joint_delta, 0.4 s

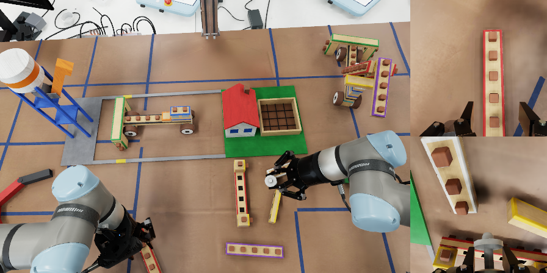R joints 75 -87 139 -131 -54 60, 385 -173 69, 0 61 -79, -98 -15 -12, 31. L joints -89 -77 -143 -72 80 155, 204 194 63, -37 -20 -91, -47 88 -1, 52. Camera 192 -19 828, 41 5 -91, 0 -100 -5

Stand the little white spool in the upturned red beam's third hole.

R521524510478559557469
